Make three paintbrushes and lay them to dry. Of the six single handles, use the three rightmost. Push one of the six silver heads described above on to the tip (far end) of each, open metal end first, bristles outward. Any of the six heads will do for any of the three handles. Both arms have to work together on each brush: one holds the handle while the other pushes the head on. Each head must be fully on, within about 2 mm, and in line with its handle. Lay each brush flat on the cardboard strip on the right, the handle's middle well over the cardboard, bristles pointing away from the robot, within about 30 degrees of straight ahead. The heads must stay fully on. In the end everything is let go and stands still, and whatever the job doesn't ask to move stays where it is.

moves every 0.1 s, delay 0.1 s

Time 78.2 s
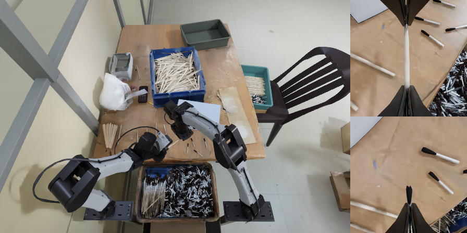C558 R505722358499600501562501421004 L487722343556570545563500422010

R499499502 L501499501500500500512
R507500507500500497500
R517490515503500498500 L501492505501499499500
R524480523506500500500 L501484508502499498500
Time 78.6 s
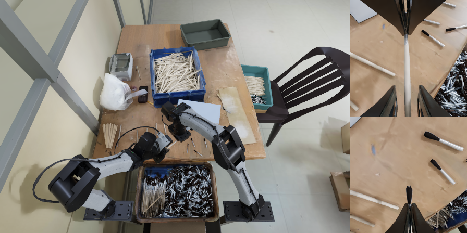C558 R502722355498600499564501423004 L487722343556570545563500422025

R530472528508499502500 L502477510504499497500
R542474525508496501500 L503470513505499496500
R549477516507493500500 L503467515506498495500
R554484507505490499500 L502467516506498495500
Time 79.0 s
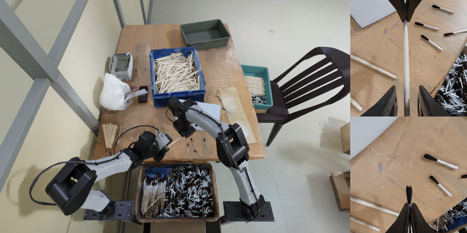C558 R509719361496600502564504423004 L488718344557568546563501422025

R542490504504492498500 L501475513504498496500
R541494498503490497500 L499476512503496497500
R542495492503488497500 L497476510502494498500
R549494487503486497500 L496472512502492497500
